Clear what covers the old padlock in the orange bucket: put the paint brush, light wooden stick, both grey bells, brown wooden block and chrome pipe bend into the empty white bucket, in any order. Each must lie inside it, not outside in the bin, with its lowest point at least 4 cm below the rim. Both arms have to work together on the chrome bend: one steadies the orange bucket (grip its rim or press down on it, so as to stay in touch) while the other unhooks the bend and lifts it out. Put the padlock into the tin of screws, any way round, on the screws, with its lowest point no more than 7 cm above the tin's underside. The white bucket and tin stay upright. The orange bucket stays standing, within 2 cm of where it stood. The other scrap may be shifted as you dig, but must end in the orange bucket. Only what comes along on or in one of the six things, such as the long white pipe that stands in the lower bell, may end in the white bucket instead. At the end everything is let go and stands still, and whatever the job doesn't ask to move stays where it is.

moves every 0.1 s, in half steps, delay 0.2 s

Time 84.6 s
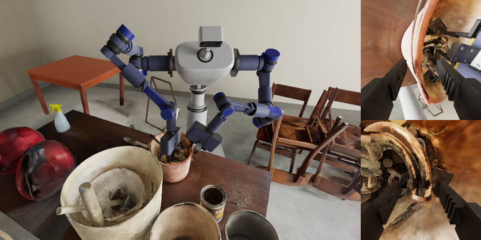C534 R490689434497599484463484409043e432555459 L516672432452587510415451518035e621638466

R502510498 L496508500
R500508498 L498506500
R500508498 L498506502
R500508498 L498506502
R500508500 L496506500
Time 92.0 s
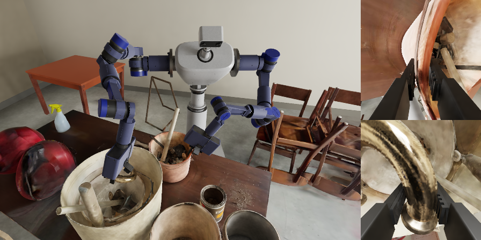C534 R442653369468594487483481403028e428565456 L514677432453588510414452517013e619640468

R500530498500506502490e516526493
R500506500
hold
hold
hold
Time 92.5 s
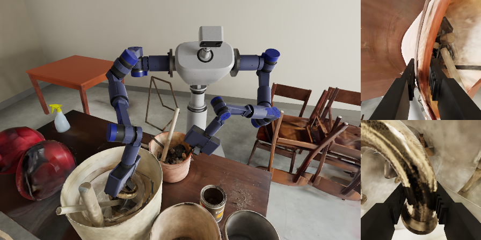C534 R441667367463592490475480405028e435577451 L514677432453588510414452517013e619640468

R500510500
R500518500
R500522500
R500524500
R500524500
R500522500
R502512500
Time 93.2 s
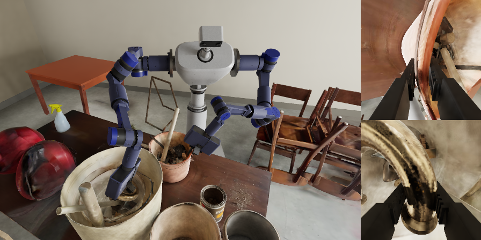C534 R441671367463592490475480405028e435579451 L514677432453588510414452517013e619640468

R500504500
R500500500500502500514 L500500500500500500522
R500500500500502500513 L500500500500500500522
R500500500500500500509 L500500500500498500515
hold
